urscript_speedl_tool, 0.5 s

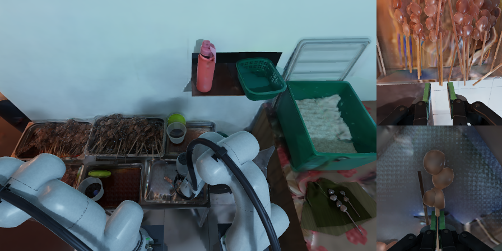R -19 1250 422, -1 100 1, 74 1 -67, 6. L -855 1116 325, 1 100 -4, 100 -1 2, 28. Camera 1277, 0 83 56, 100 0 0

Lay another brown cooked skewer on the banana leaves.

speedl(in_tool([0.000, 0.000, -0.211, 0.00, 0.00, 0.00]), a=5) # right
rq_move(255) # right
speedl(in_tool([0.000, 0.000, 0.000, 0.00, 0.00, 0.00]), a=5) # left
rq_move(175) # left
